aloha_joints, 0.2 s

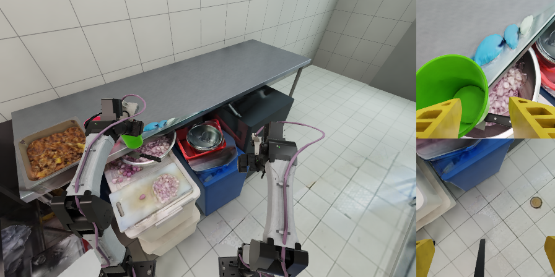R joints -13 77 97 -83 -5 -10, 273 -276 309, 45 0 -89, -2 -100 0, 94. L joints 0 102 113 -50 3 10, 488 225 341, 78 -5 -63, -14 -98 -10, 39. Camera -127 -69 877, 70 -4 -71, -5 -100 1
[0.005, 1.774, 1.964, -0.871, 0.054, 0.176, 0.41, -0.219, 1.344, 1.685, -1.456, -0.089, -0.179, 1.00]

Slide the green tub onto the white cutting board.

[0.005, 1.846, 1.966, -0.807, 0.054, 0.179, 0.42, -0.219, 1.344, 1.685, -1.456, -0.089, -0.179, 1.00]
